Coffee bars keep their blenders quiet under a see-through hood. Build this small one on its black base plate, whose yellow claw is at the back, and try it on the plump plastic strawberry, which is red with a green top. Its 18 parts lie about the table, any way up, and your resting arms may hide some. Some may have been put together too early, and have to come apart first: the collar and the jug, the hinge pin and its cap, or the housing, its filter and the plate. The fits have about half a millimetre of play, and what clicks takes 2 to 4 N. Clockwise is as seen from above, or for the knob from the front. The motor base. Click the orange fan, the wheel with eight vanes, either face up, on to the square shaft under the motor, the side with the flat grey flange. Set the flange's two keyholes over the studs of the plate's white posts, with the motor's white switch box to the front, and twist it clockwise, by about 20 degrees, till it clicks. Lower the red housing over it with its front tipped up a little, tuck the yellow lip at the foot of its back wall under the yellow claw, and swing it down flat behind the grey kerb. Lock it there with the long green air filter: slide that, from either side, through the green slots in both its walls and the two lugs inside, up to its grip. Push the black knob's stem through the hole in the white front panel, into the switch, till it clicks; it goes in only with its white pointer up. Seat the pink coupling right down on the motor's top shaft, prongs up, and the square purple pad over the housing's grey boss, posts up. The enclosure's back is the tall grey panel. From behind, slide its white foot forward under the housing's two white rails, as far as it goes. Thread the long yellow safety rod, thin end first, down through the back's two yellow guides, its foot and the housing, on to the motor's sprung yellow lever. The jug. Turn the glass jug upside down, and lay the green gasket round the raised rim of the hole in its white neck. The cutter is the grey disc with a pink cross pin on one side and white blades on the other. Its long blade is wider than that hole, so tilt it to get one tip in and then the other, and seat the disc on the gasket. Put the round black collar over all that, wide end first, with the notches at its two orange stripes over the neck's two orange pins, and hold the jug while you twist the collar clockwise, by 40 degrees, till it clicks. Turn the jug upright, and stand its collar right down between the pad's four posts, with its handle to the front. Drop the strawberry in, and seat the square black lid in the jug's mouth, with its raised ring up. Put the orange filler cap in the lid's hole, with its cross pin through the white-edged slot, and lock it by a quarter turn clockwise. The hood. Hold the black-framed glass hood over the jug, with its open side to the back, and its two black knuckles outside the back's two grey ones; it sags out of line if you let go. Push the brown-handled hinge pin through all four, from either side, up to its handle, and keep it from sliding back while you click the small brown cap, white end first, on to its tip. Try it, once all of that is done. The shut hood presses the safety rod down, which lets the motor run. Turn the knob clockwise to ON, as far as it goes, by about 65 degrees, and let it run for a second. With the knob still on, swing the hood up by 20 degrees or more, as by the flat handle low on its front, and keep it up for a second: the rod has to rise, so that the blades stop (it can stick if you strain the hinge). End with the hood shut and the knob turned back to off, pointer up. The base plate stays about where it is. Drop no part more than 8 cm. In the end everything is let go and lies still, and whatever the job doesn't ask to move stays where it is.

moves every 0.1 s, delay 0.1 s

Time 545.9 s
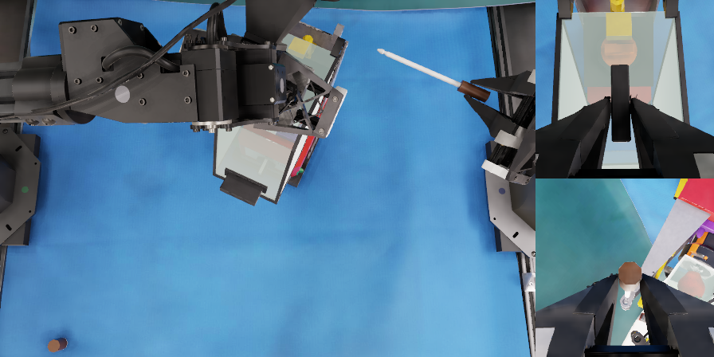C577 R564633309452564561463548421013 L506617304521588543592498460012

L502514505
L501511504
L500511504
L500510503
L500511504
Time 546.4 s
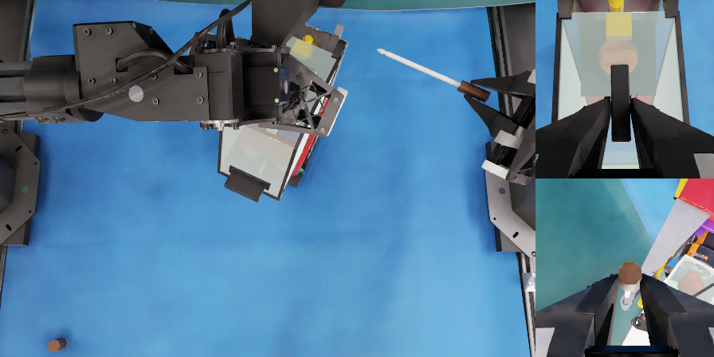C577 R564633309452564561463548421013 L507622306521588543592498460012

L500511503
L500509503
L499506502
L499504501
L499504500
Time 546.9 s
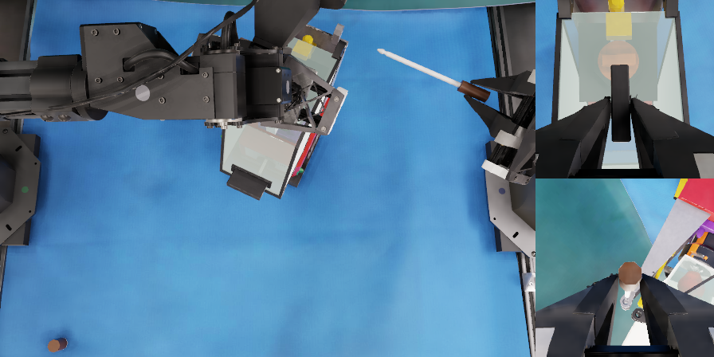C577 R564633309452564561463548421013 L507624307521588543592498460012

L499504500
L499504500
L499503500
hold
hold
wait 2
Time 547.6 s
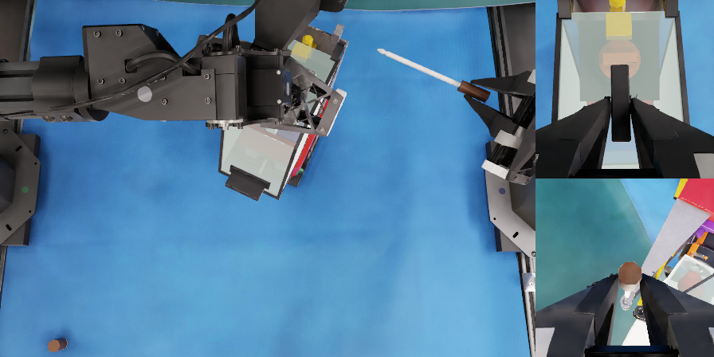C577 R564633309452564561463548421013 L507625307520588543592498460012

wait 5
L501500502
L502500504
L502500505
L503500505
L505500505
L506501505
L506500505
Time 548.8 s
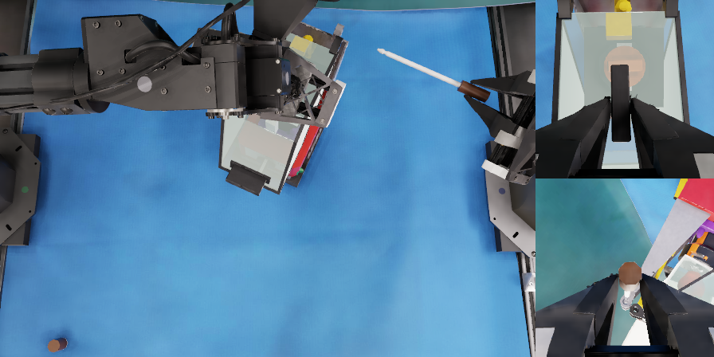C577 R564633309452564561463548421013 L507624309520588543592498461012

L506503505
L507504504
L508505505
L508505507
L508505508
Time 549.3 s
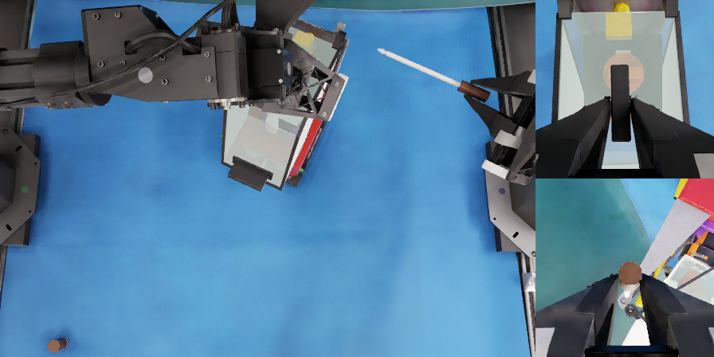C577 R564633309452564561463548421013 L507624310521588542592497460012

L506505508
L500500500500500500490
L500500500
hold
hold
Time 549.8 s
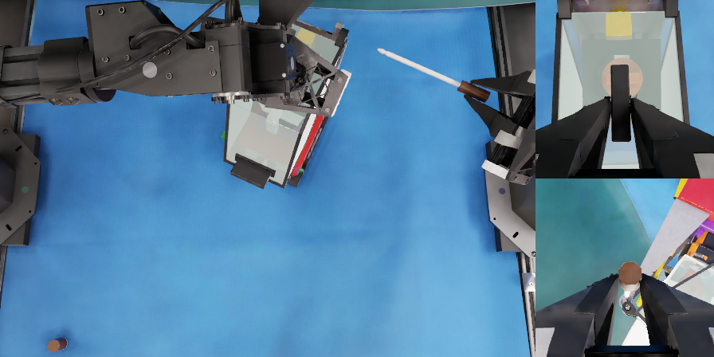C577 R564633309452564561463548421013 L508624311521588542592497460012

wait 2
L501501500
L502502501
L502503501501500501490
L503503501
L503504503
L504504504
L504505504
L504505505
L504505504
L504505504
L504504504
L504504503
L503503503
L502503502
L502502501
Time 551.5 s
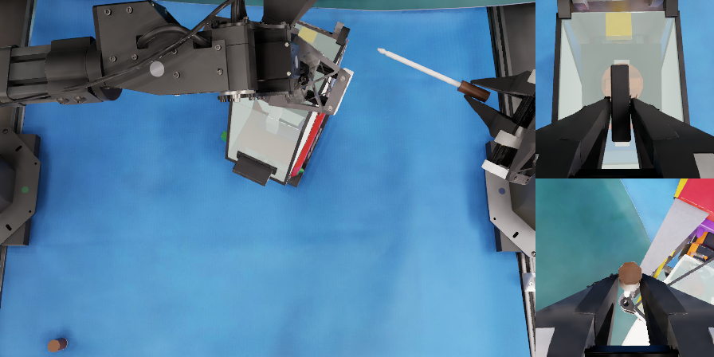C577 R564633309452564561463548421013 L509625312521588543592498460012

hold
hold
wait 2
R498500502
R495499504500499500490 L501500500
R496499504 L501501500
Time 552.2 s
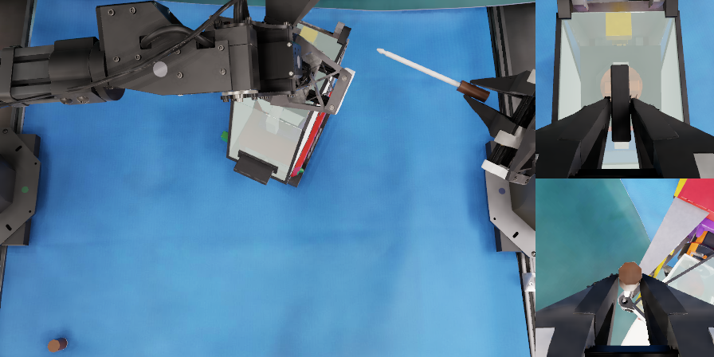C577 R563633309452563561464548420013 L509625312521588543592498460012

R495499504 L502500501500499500490
R494499504501499500490 L502501500
R495499503
R494499504
R493499504500499501490
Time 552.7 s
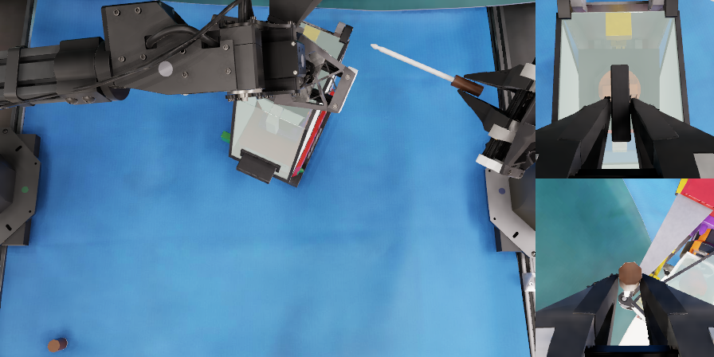C577 R562633310451563560464549420013 L510626313520588543592498461012

R495499505
R494498504
R493499504
R495499504500499500490
R494499504
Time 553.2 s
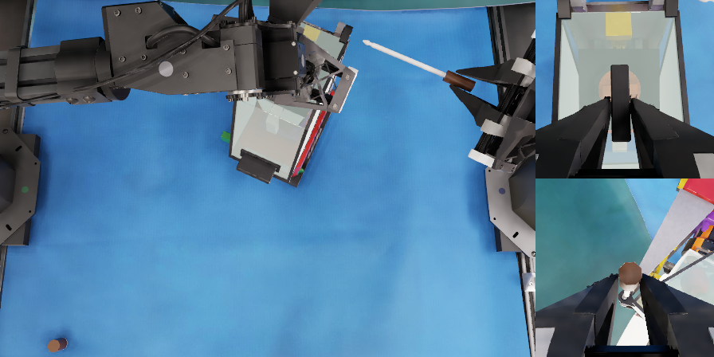C577 R559633312450563560465549420013 L510626313520588543592498461012

R494498505
R495498504
R497498502
R498498500
R498499500
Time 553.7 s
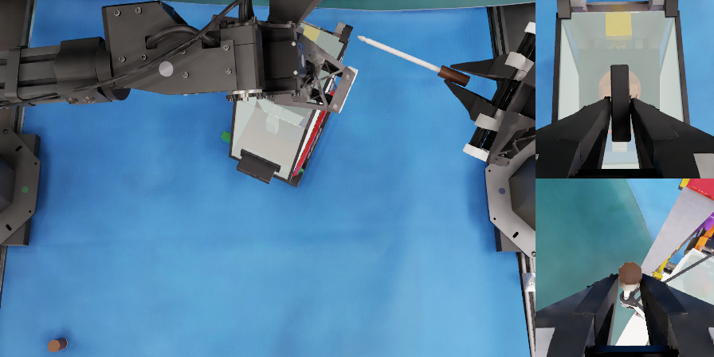C577 R558633313450563560466549420013 L510626313520588543592498461012

R498498500
R499499500
hold
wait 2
R498500501
R496500501
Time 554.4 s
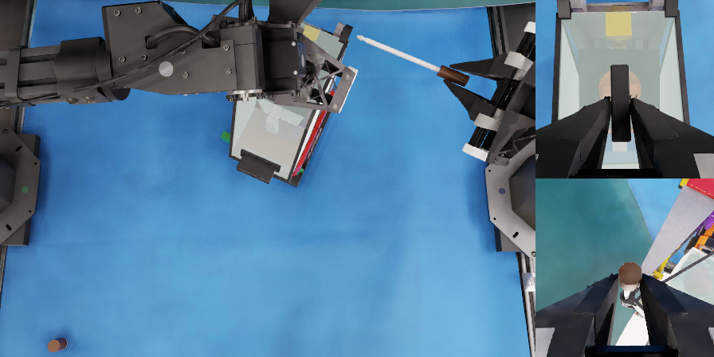C577 R558632313450563560466549420013 L510626313520588543592498461012

R495499501501500500490
R495500501
R497500501
hold
hold
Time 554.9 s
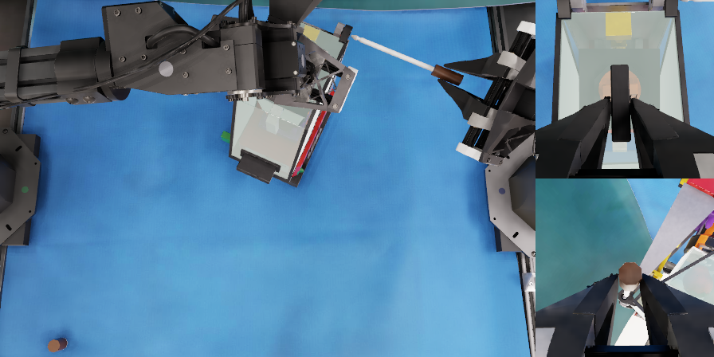C577 R556633314450563560466549420013 L510626313520588543592498461012

hold
hold
R498498501
R497498502
R496498502
R496500502
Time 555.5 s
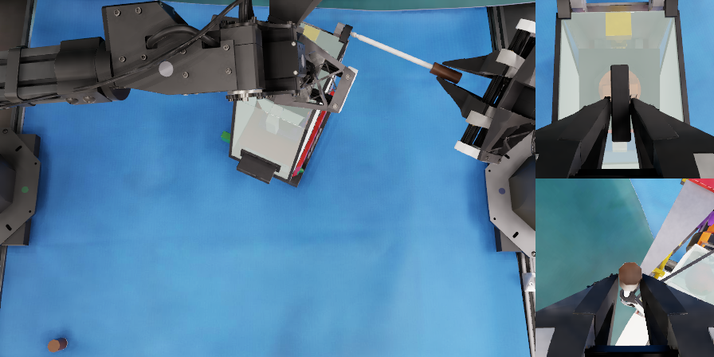C577 R555632314450562560465549420013 L510626313520588543592498461012

R495500502
R493500503
R494499503
R494499503
R494499502
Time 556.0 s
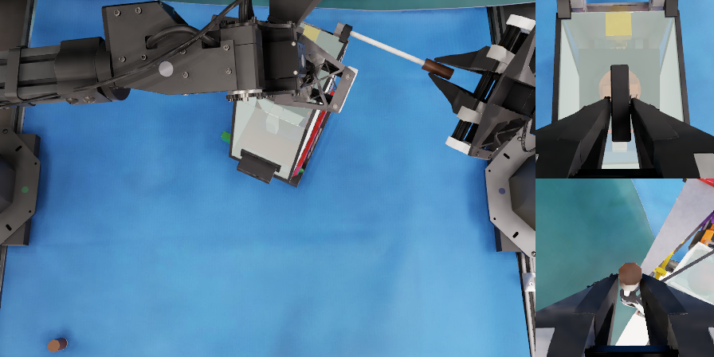C577 R553632316450562560466550420013 L510626313520588543592498461012

R494500502
R494499503
R494499503
R494499503
R494499503
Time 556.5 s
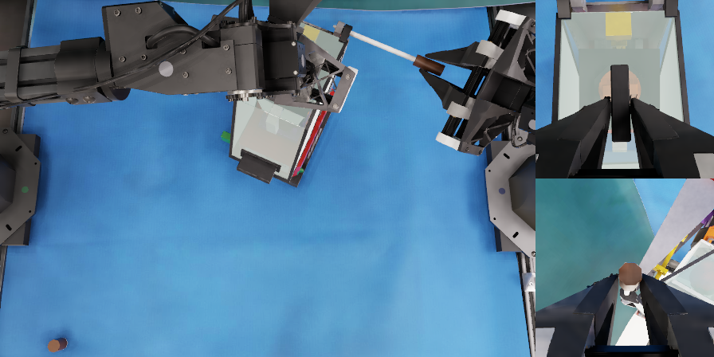C577 R550632317450562560466550420013 L510626313520588543592498461012

R493499503
R494499503
R494499502500499501490
R494499503
R495498503
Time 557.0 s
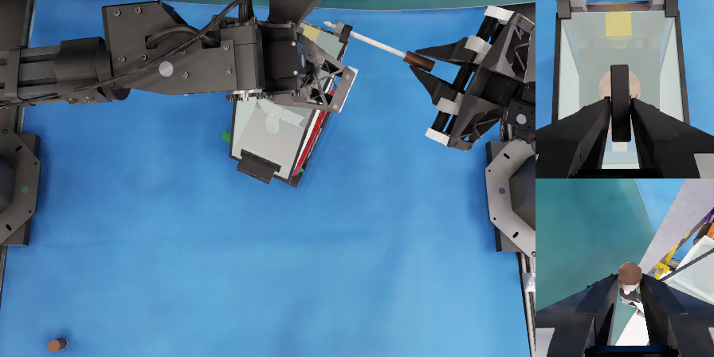C577 R547632318450562560466550420013 L510626313520588543592498461012

R494498503
R493498502
R494498502
R494498502
R494498503
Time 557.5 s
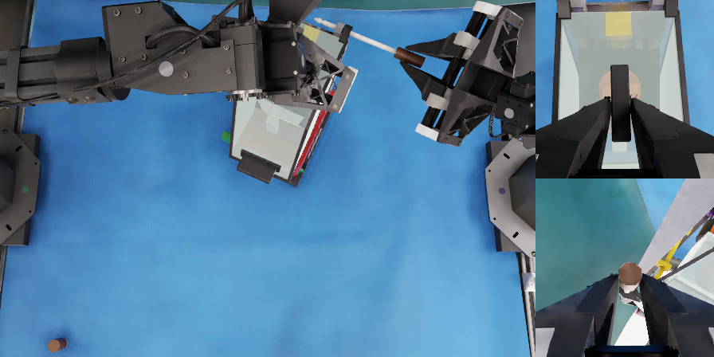C577 R544632319450562560466550420013 L510626313520588543592498461012

R495498502
R494498502
R493498502
R494498502
R494497502
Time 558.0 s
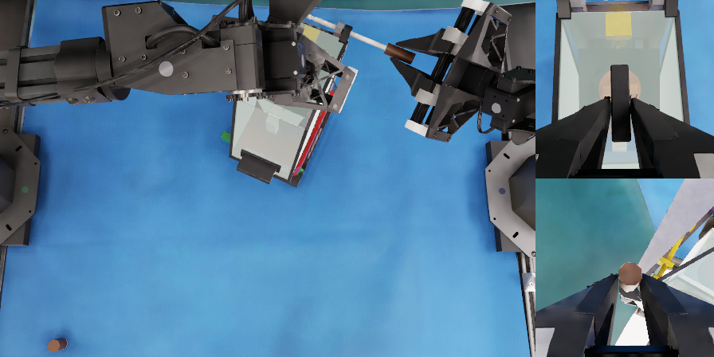C577 R541632321450562560466550420013 L510626313520588543592498461012

R494498503
R495497502
R495498502
R494498502
R494498502
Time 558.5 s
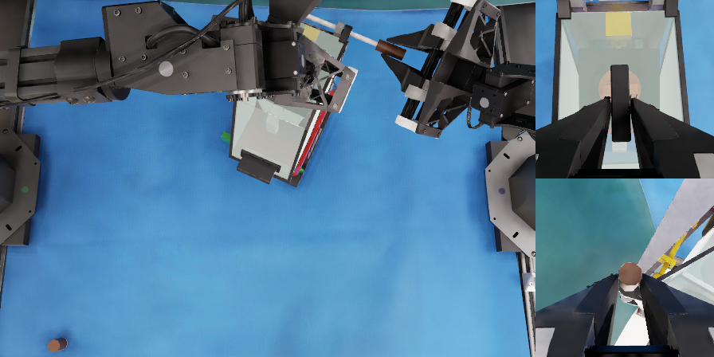C577 R539632322450562560466550420013 L510626313520588543592498461012

R494498502
R494497502
R494497502
R494497502
R493497502
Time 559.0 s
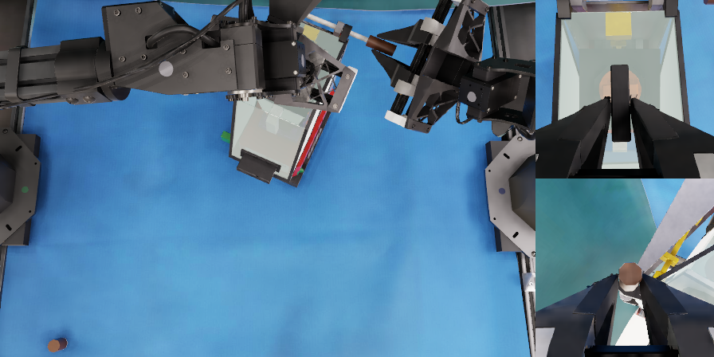C577 R536632323450562560466550420013 L510626313520588543592498461012

R494497501
R494498501
R494500501
R494501501
R496501500
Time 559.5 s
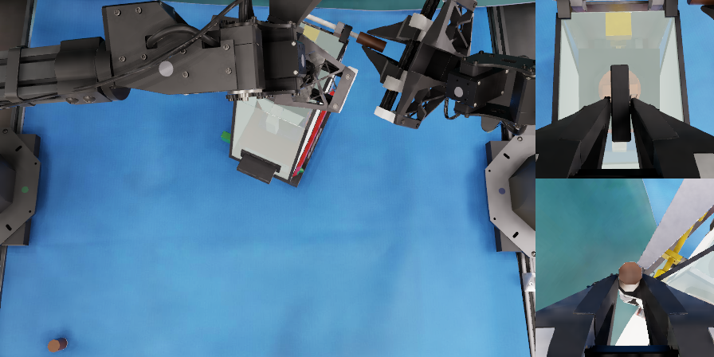C577 R533632325450562560466550420013 L510626313520588543592498461012

R498499499
R500500498
R501500498
R501500498
R501500498
R501500498
R501500498
R501499498
hold
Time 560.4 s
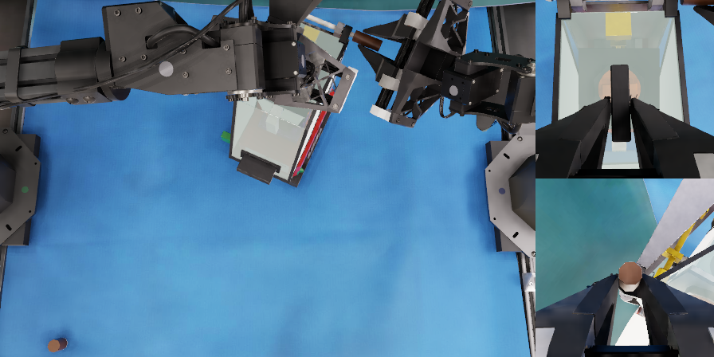C577 R532633325450562560466550420013 L510626312520588543592498461012

hold
hold
L499504499506500497490
L499508499510500496490
L498507498511500495490
L496506498509500496490
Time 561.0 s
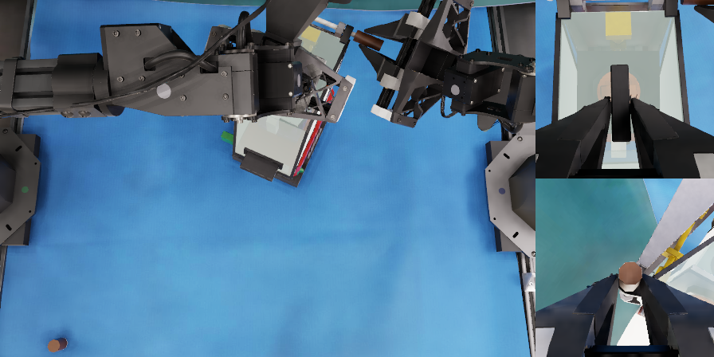C577 R532632325450562560465549420013 L510627312523584550592498461012

L494505498508500496490
L494504499509500495490
L495504499510500495490
L495503499508500496490
L496501500504500498490
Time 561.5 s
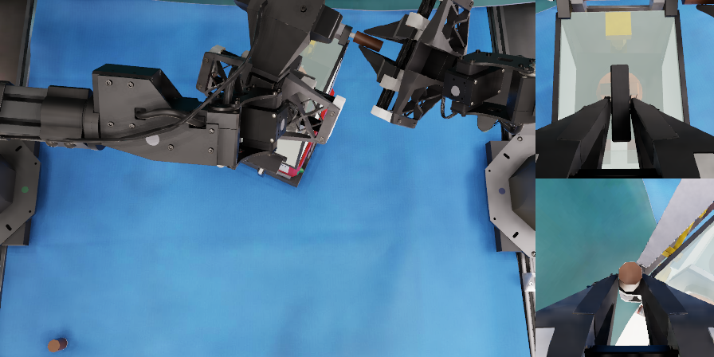C577 R532632325450562560466549420013 L509631311528574561592497461012

L496499500
L496498500
L496498500
L496498500
L496498500
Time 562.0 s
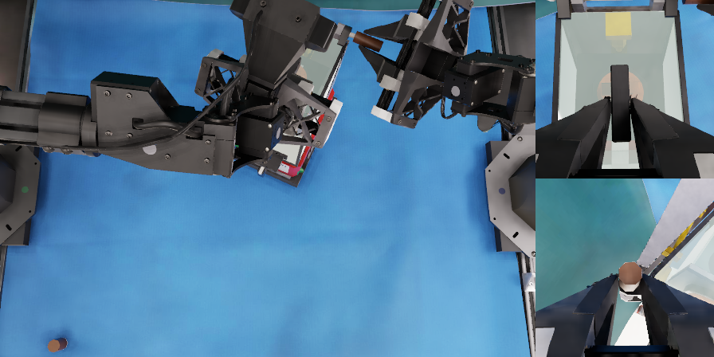C577 R532632325449562560466549420013 L509631311529573562592497460012

L497498500
L498498500
hold
L499498500
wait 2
L500498500500500500514
L500499500500500500512
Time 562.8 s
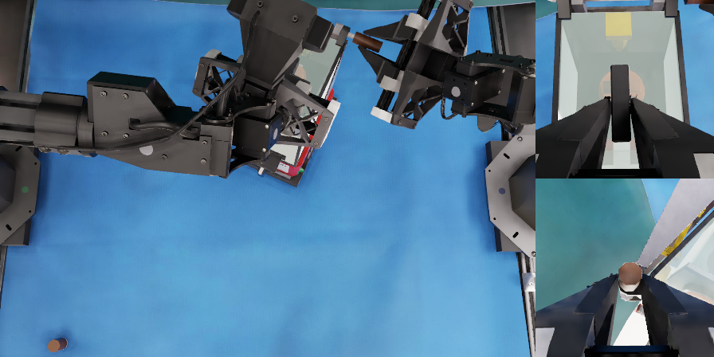C577 R532632324449562560466549420013 L509631311529572562592497460013

L500499501500500500509
L502503500
L502505499
L502504499
L502504499
L501504499
L501504499
L501503500
L501503500
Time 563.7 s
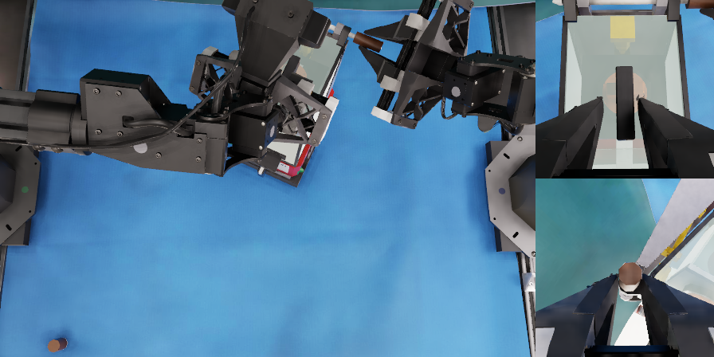C577 R532632325449562560466549420013 L508630311530572562592497460022

L501502500
hold
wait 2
R499500501
R498500501
R497501502
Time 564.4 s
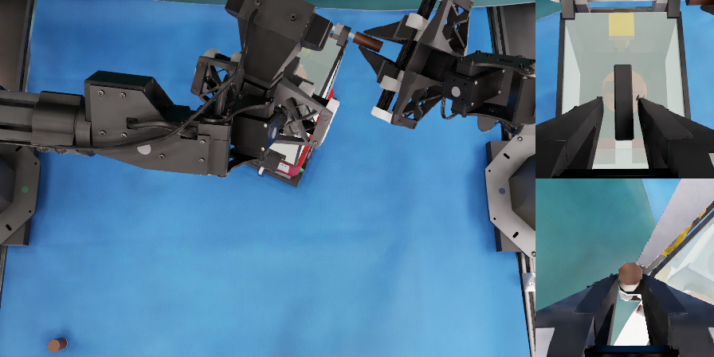C577 R532632325449562560466549420013 L508630311529572562592497460022

R496501503
R495501503
R494500502
R495499501
R497500501
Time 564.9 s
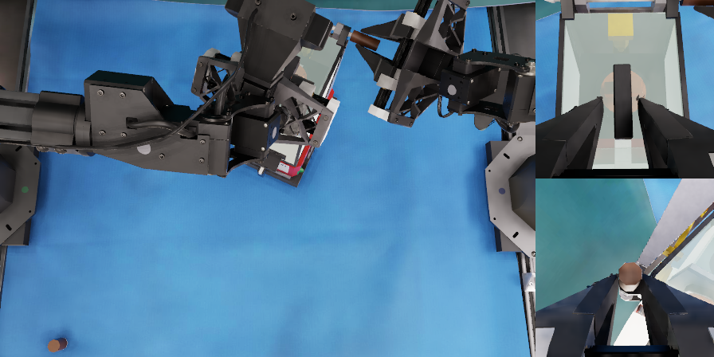C577 R531632325449562560466550420013 L508630311529572562592497460022

R498499501
R498500500
R498500500
R498499500
hold
hold
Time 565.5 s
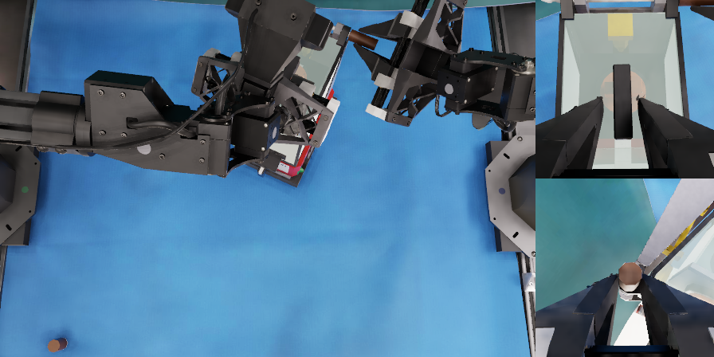C577 R531632325449562560466550420013 L508630311529572562592497460022

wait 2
L494487488
L488473475
L485482463497504503513
L485494458495507505513
L489501468494506504507
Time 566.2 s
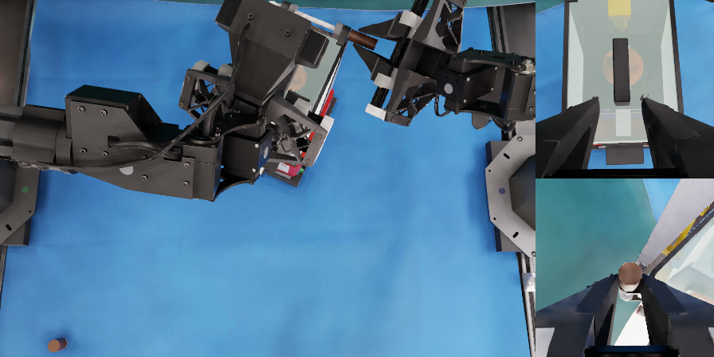C577 R530632325449562560466549420013 L505626303528574561591500459031

L489511473494506506500
L487520474493507508500
L485526473492508509500
L484528470491508509500
L483528469491508509500
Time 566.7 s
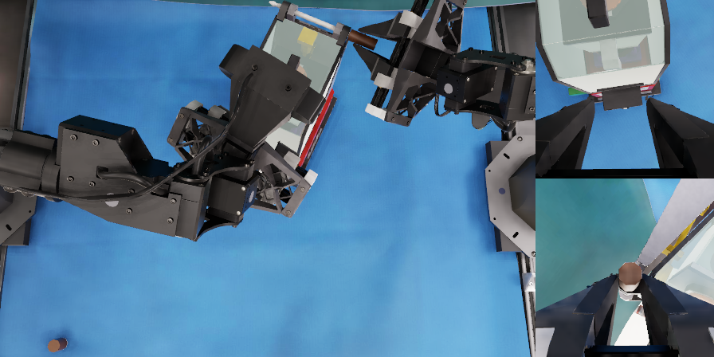C577 R530632325449562560466549420013 L501634291525583551586505449034

L482527470491508509500
L480526469491508509500
L478525470491508509500
L477526470491508510500
L484516479494505506500
